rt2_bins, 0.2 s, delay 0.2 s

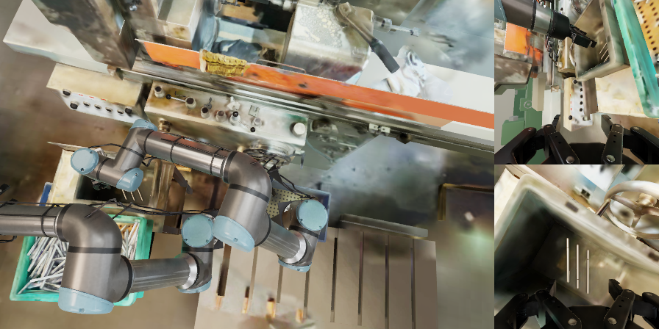R 227 494 126, -1 0 -100, 31 -95 0, 88. L 192 795 278, 74 -42 -53, -50 19 -85, 70. Camera -51 117 1288, 24 -10 -97, -13 -99 7

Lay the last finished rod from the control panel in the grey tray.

0 126 128 150 128 128 128 0 128 128 128 128 128 128 51
